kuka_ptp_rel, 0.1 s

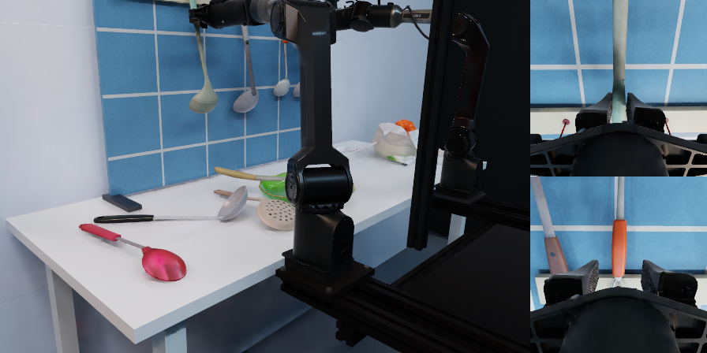R joints 12 90 -87 -61 14 61, 497 -239 449, 100 -2 -8, 2 100 -1, 46. L joints -27 104 -104 77 28 -78, 533 124 450, 100 0 -4, 0 100 0, 19. Camera -402 839 358, 67 -69 -27, -72 -70 1

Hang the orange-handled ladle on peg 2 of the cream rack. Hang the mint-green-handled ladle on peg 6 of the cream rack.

R: PTP_REL {A1 0.08, A2 -0.05, A3 0.14, A4 -0.92, A5 -0.19, A6 0.94}
R: GRIP(46.4)
L: PTP_REL {A1 -0.10, A2 0.21, A3 -0.20, A4 -0.83, A5 0.37, A6 0.95}
L: GRIP(0.0)
